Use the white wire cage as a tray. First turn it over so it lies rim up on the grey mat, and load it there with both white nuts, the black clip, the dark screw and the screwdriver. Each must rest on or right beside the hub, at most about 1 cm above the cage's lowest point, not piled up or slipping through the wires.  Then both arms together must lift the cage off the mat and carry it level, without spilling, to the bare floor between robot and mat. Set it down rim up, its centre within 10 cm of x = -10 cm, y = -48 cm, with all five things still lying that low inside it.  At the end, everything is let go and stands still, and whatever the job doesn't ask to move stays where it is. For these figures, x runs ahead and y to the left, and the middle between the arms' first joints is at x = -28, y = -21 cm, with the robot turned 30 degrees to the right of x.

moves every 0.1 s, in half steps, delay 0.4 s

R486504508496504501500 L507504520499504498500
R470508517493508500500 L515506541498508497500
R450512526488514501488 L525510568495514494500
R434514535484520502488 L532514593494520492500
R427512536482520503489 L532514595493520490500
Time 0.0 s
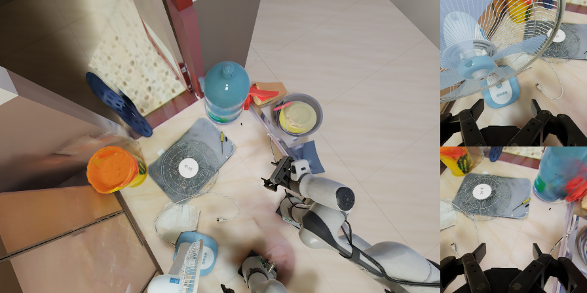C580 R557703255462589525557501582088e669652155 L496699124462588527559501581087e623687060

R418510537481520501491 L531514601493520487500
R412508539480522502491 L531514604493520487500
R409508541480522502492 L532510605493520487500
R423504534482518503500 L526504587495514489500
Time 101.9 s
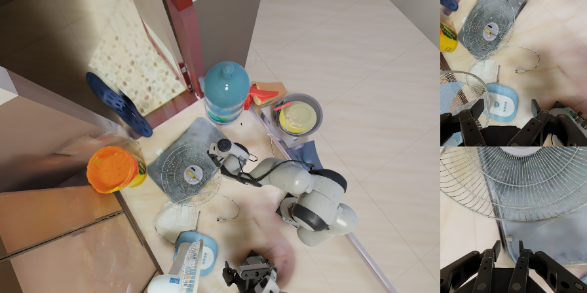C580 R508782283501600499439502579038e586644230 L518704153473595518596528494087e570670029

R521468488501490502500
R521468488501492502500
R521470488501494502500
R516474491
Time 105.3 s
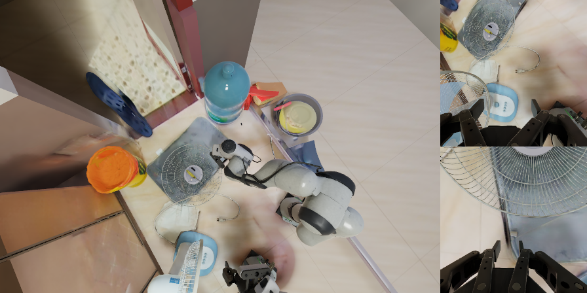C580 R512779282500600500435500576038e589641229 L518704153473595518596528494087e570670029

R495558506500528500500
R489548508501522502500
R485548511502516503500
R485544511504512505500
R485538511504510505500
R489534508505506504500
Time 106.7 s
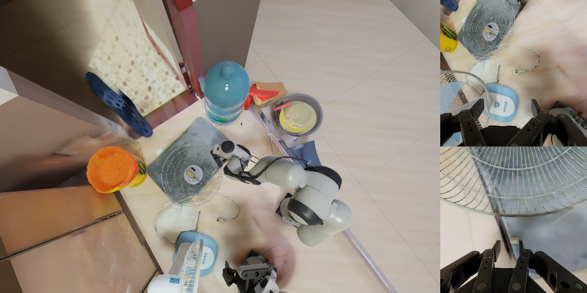C580 R513793282502600498448503586038e583648234 L518704153473595518596528494087e570670029

R490506510
R490504510505500504500
R491504509
R494504509
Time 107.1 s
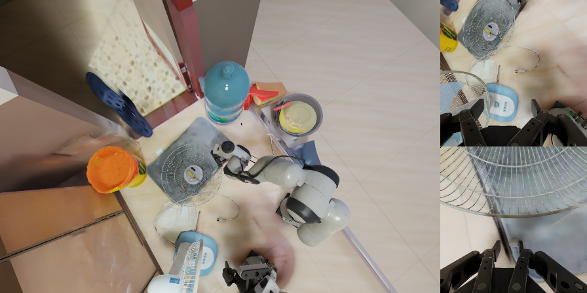C580 R513795282502600497449503586038e582649234 L518704153473595518596528494087e570670029

R499504506
R501504504
hold
hold
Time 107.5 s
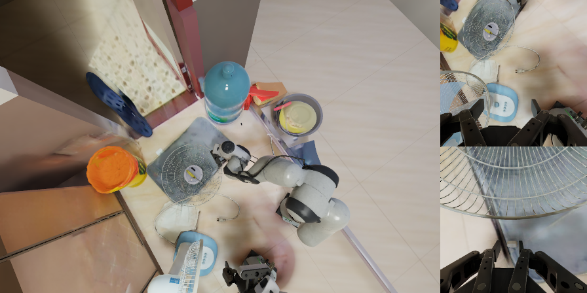C580 R511795282500600498449501586038e582649235 L518704153473595518596528494087e570670029

hold
hold
hold
R500498500500500500461
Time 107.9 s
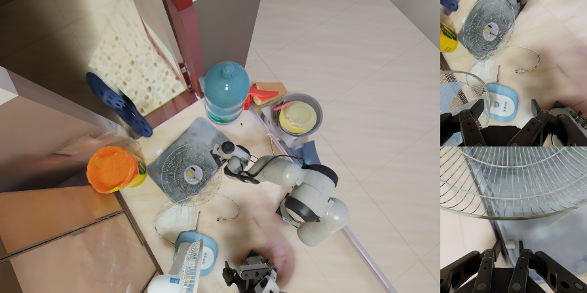C580 R511796283500600500449500586038e582649235 L518704153473595518596528494087e570670029

R500498500500500500461
R500498500500500500464
R500498500500500500481
R500498500500500500481
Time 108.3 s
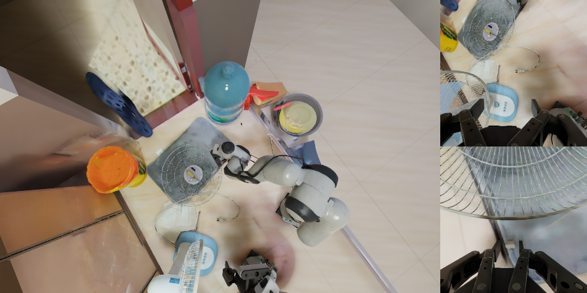C580 R511796283500600500449500586036e582649235 L518704153473595518596528494087e570670029

R500498500500500500481
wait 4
R500476497
R499456498
R487418489
R478386479499498498490
R456364460498494497490
R438356446496494498490
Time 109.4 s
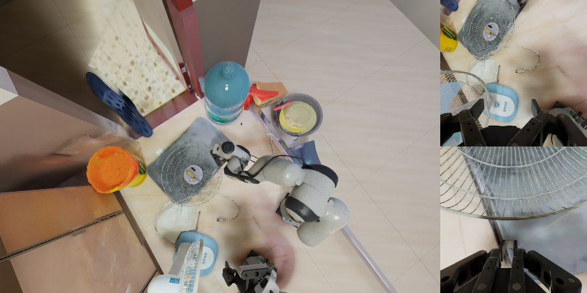C580 R511795283499600500449500586019e582648234 L518704153473595518596528494087e570670029

R426386435496492498490
R422420430494492499490
R421452431493492497490
R441476446492494499490
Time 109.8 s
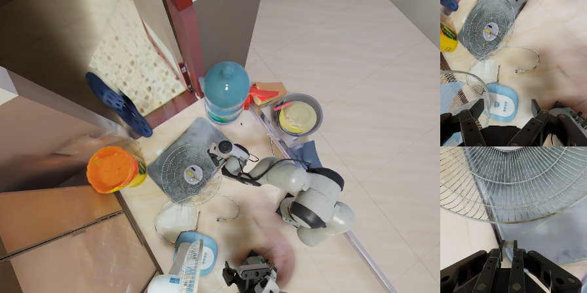C580 R505780283500600502446498584019e584645230 L518704153473595518596528494087e570670029

R438490449492494499490
R429498450492492499490
R417504447492492499490
R427506454492494499490
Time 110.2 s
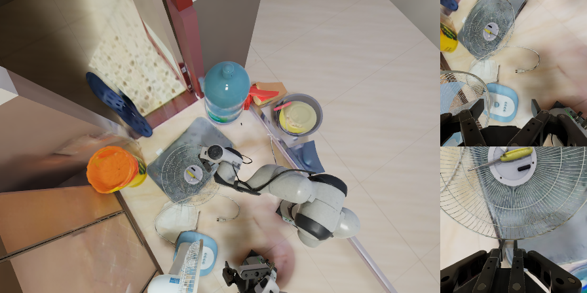C580 R493769275500600503442497582019e584642225 L518704153473595518596528494087e570670029

R423510452493492497490
R422512453493492497490
R414514449495490496490
R428512458495492496490
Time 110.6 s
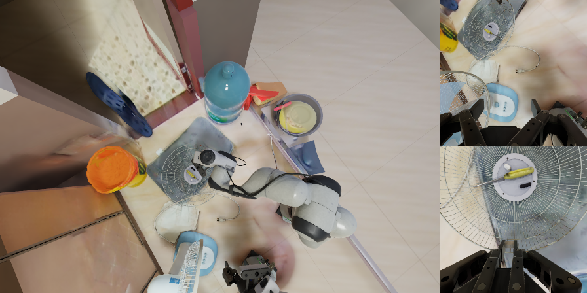C580 R484767269499600503439497580019e580644224 L518704153473595518596528494087e570670029

R425520458495492496490
R422526458495490496490
R416530455496490495490
R429526460496492495490
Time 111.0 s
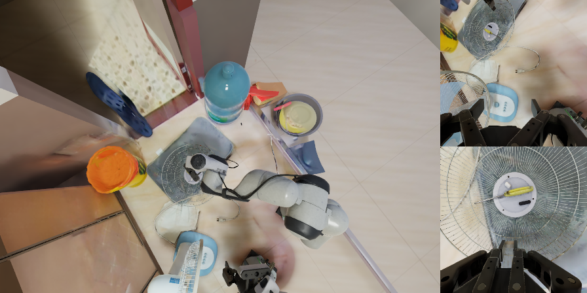C580 R473768262499600502436498577019e575648224 L518704153473595518596528494087e570670029

R429538460496492498490
R429548460496492498490
R426556460496492498490
R438548466496494495490
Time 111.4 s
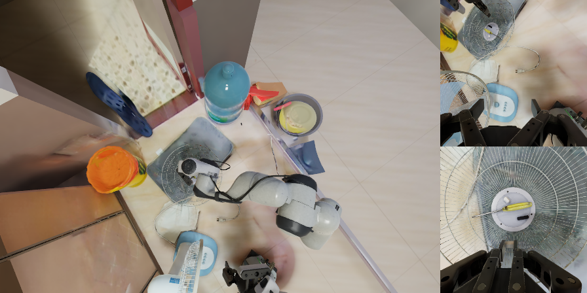C580 R463771257499600501433498574019e568654224 L518704153473595518596528494087e570670029

R438556466496494495490
R442558471498494497490
R444558471498496497490
R455550476
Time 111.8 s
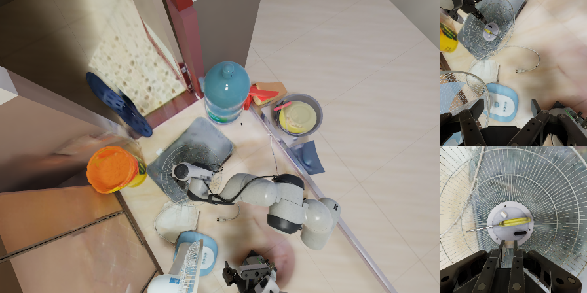C580 R454777252499600501431498572019e562662224 L518704153473595518596528494087e570670029

R465548483
R475542489498496497490
R481538491
R487532492
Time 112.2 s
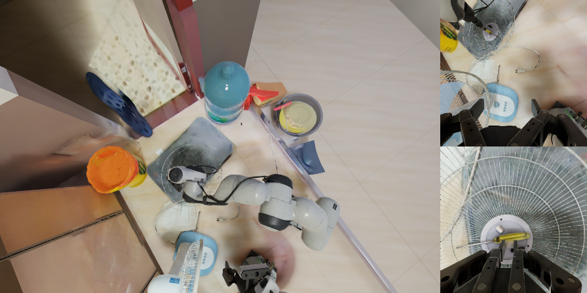C580 R447785248499600501429499571019e556670224 L518704153473595518596528494087e570670029

R489528491
R491524491
R491522491
R493522493
